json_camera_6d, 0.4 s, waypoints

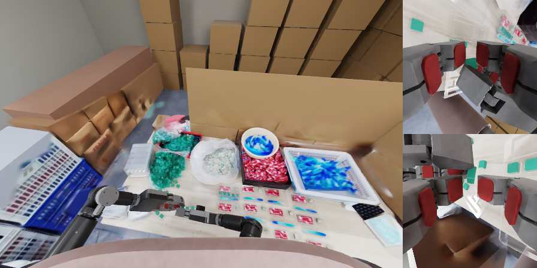R -119 430 753, -73 24 64, 66 49 57, 16. L -113 400 773, 64 42 64, 74 -56 -37, 19. Base. Camera 943, 1 -68 -73
{"right": {"position": [-0.119, 0.430, 0.753], "rotation": [0.176, -0.837, 0.518, 0.660, 0.491, 0.569], "gripper": 0.016}, "left": {"position": [-0.113, 0.400, 0.773], "rotation": [-0.209, -0.714, 0.669, 0.738, -0.563, -0.371], "gripper": 0.019}, "base": [0.000, 0.000, 0.000]}

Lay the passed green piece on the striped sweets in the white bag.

{"right": {"position": [-0.118, 0.430, 0.754], "rotation": [0.175, -0.837, 0.519, 0.662, 0.490, 0.567], "gripper": 0.015}, "left": {"position": [-0.115, 0.400, 0.774], "rotation": [-0.208, -0.715, 0.667, 0.740, -0.561, -0.370], "gripper": 0.019}, "base": [0.000, 0.000, 0.000]}
